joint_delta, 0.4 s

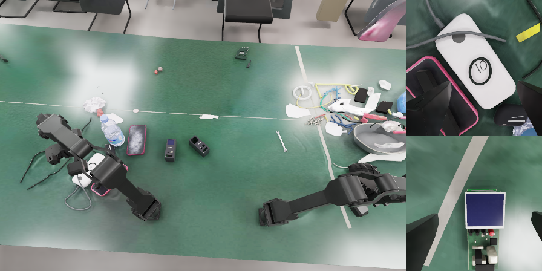R joints -81 116 87 -65 -9 -114, 82 -583 46, 14 9 -99, 54 -84 0, 86. L joints 57 99 81 -67 -7 -59, 164 519 112, -6 13 -99, 90 44 0, 63. Camera -157 24 921, 49 2 -87, 5 -100 1

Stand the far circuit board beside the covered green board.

R500499500500500500443 L500500500500500500499
